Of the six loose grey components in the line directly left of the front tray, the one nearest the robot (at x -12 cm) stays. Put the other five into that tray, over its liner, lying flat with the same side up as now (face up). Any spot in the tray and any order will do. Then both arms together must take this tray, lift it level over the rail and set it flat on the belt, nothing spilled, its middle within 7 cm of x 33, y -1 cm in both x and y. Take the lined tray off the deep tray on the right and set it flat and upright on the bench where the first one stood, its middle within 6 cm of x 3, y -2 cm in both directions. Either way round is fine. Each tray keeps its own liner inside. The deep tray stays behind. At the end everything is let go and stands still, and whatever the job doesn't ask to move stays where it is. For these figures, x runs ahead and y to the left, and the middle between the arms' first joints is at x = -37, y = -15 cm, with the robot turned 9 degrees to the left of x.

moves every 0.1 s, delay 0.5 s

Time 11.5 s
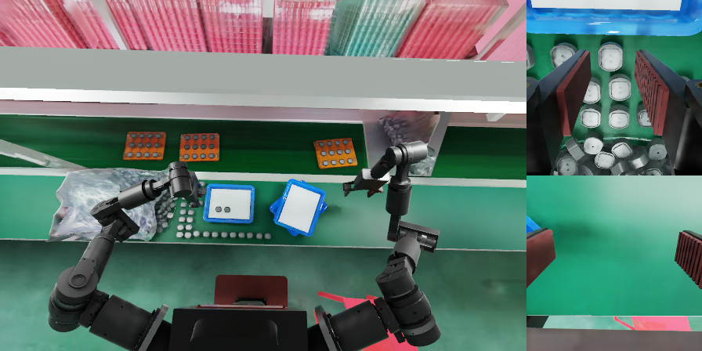C568 R603792344500600499600500496087e626760298 L436811344500600501497501400034e369750314

L501519499
L501521500
L500517500
L499512499
L500506499500501500481
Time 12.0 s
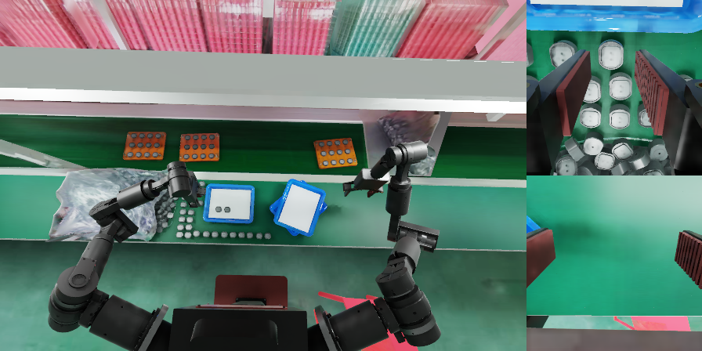C568 R603792344500600499600500496087e626760298 L436812344501600500497500400034e368751313

L500502500500501501481
L500501500500500500488
L500501500500500500494
L500500500500500500494
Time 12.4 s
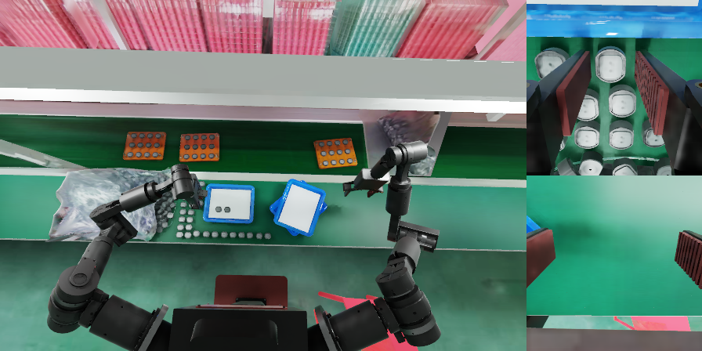C568 R603792344500600499600500496087e626760298 L436819344501600500497500400034e368753311

L500500500500500500494
L500491500500500500504
L500482500
L511471501
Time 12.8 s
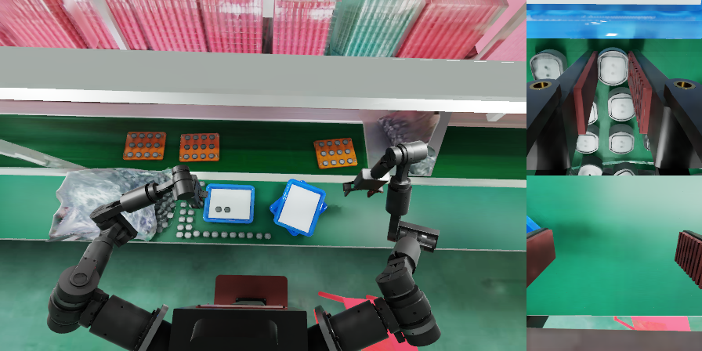C568 R603792344500600499600500496087e626760298 L436821344500600500496500400022e368753311

L521464501
L538478500
L551495500
L556501499
L556501499
L555502499
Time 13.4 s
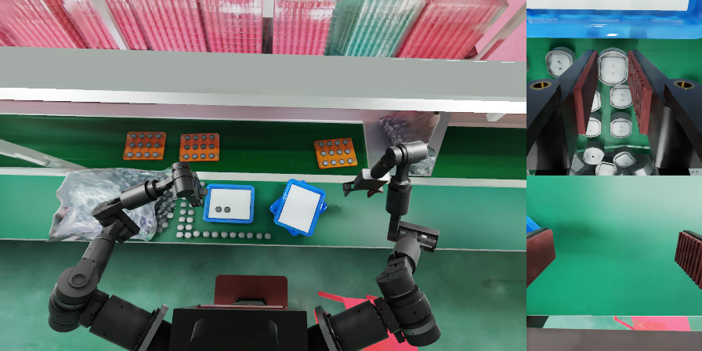C568 R603792344500600499600500496087e626760298 L438812344500600500496500400022e372751314

L554503499
L535517499
L517530499
L504525499
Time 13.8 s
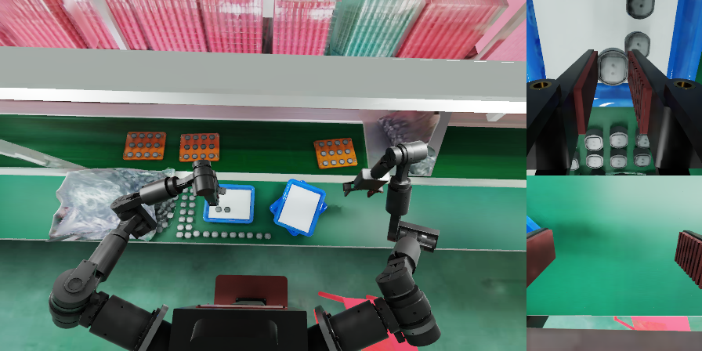C568 R603792344500600499600500496087e626760298 L458809343500600499496499400022e389747318

L501514499
L500506499500500500514
L500501500500500500514
L500500500500500500511
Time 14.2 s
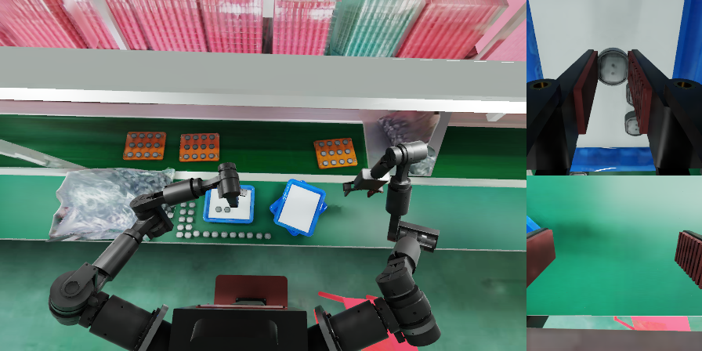C568 R603792344500600499600500496087e626760298 L476814343501600500496500400022e404744317

hold
hold
hold
L499492501
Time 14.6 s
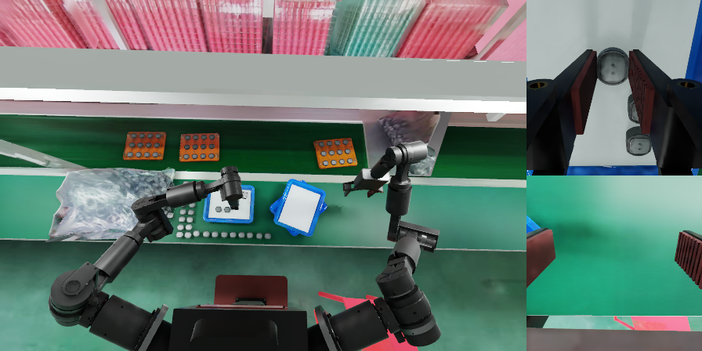C568 R603792344500600499600500496087e626760298 L477819343500600499496499400028e404746316

L500483501
L487476504
L474472508
L461484512501499500500
L453497514
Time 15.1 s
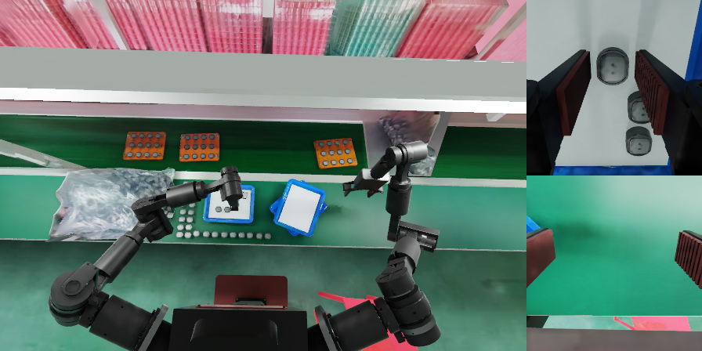C568 R603792344500600499600500496087e626760298 L477819343500600500496500400034e404746316

L448502515
L448503516
L450502514
L450502514500498501500
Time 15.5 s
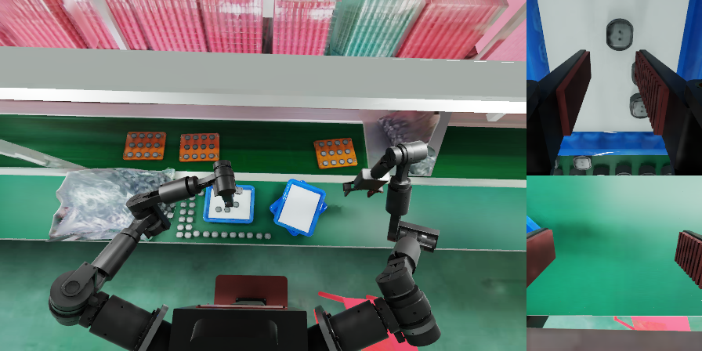C568 R603792344500600499600500496087e626760298 L470810345501600500496500400034e399744318

L462502511
L475501507
L488501503
L496500500
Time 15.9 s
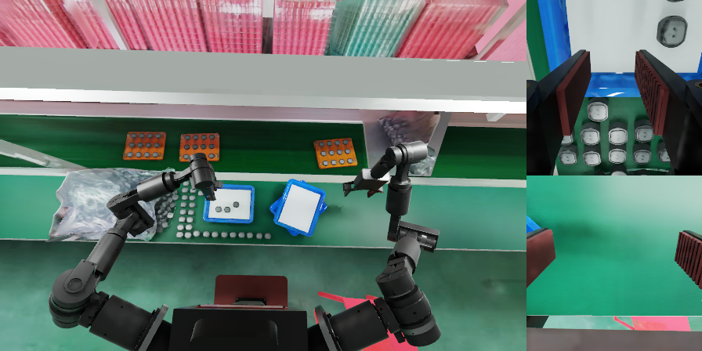C568 R603792344500600499600500496087e626760298 L450810352500600501496501400034e383746319

hold
hold
hold
hold
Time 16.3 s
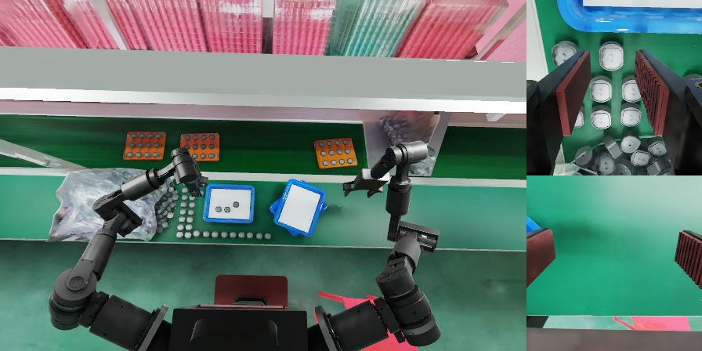C568 R603792344500600499600500496087e626760298 L436811356499600501497501400034e372746317

L501508500500499499500
L501515500500498499500
L501520500500497500500
L501521500500497500500
L500517499
L499512500
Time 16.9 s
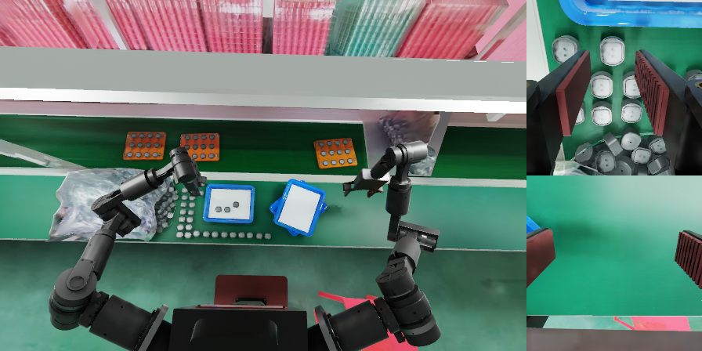C568 R603792344500600499600500496087e626760298 L435811356500600501498501400034e371746317

L500506500500499500481
L500502500500500500481
L500501500500500500488
L500500500500500500494
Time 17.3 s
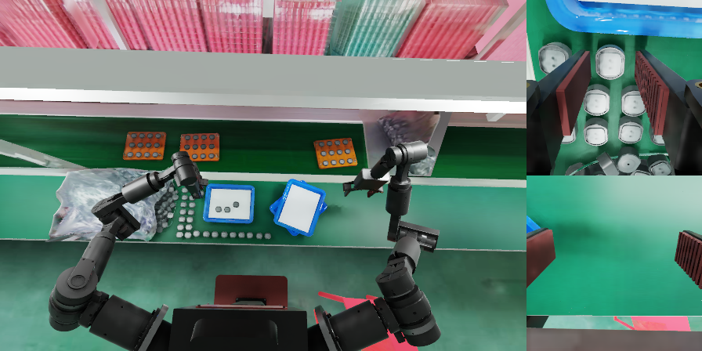C568 R603792344500600499600500496087e626760298 L436818356501600500501500400034e370749315

L500500500500500500494
L500500500501500501494
L500490500500500500504
L500480501
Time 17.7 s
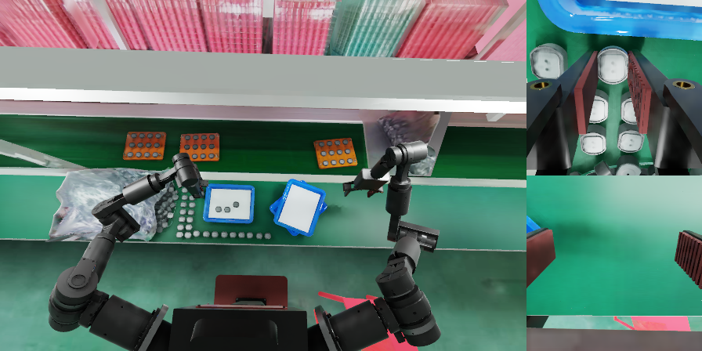C568 R603792344500600499600500496087e626760298 L436821356501600500501500400022e370750314

L512471499
L524465497
L541479494
L553496492
L557502491
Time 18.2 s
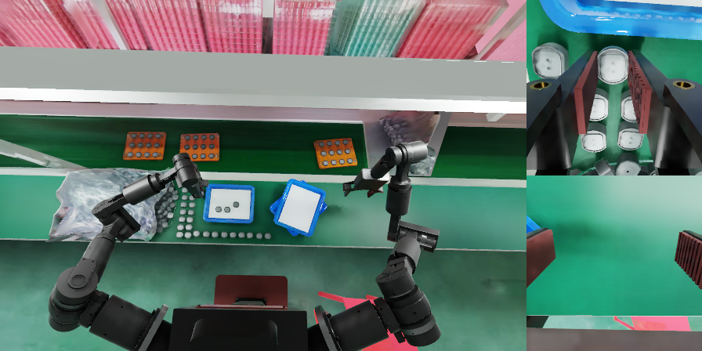C568 R603792344500600499600500496087e626760298 L436819356500600501501501400022e372749315

L557503491
L538517493
L519531496
L506526498
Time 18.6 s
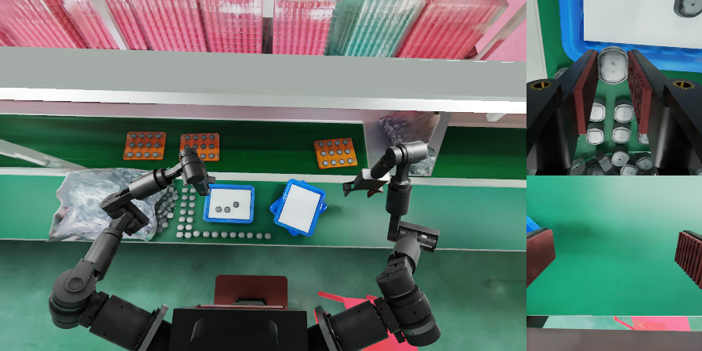C568 R603792344500600499600500496087e626760298 L447809354500600500502500400022e381745319

L501515499
L500506500500500501514
L500502500500500501514
L500500500501500500511
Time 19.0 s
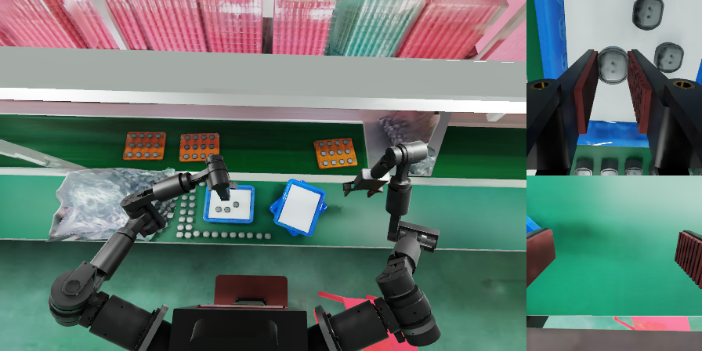C568 R603792344500600499600500496087e626760298 L467814350501600500501500400022e396745319

hold
hold
hold
hold
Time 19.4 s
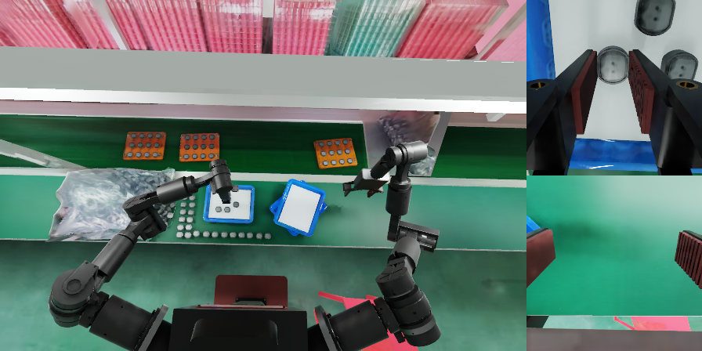C568 R603792344500600499600500496087e626760298 L467820350500600500502500400028e397747317

L500490501
L500481501
L486476508
L472473515500501500500
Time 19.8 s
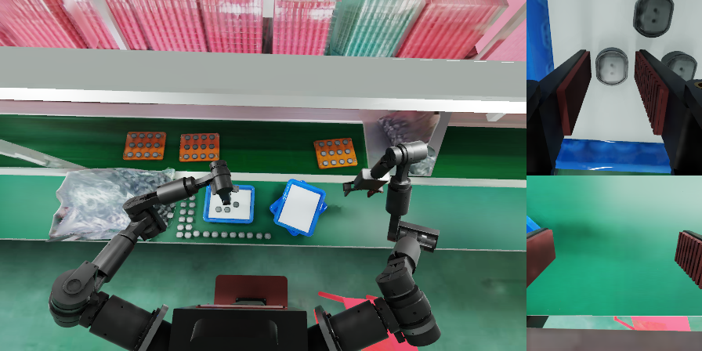C568 R603792344500600499600500496087e626760298 L467820349500600501501501400034e397747317

L460485522500502500500
L453497526
L450502525499501500500
L450503525
L463502519500500500500
